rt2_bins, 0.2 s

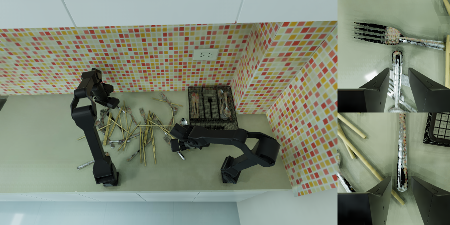R 164 -100 16, 30 3 -95, 13 -99 1, 26. L 414 361 33, -2 -2 -100, -46 -89 3, 25. Camera -192 -15 896, 54 1 -84, -2 -100 -3

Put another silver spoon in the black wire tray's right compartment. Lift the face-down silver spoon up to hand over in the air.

0 131 127 125 129 128 127 179 128 127 118 128 128 129 177
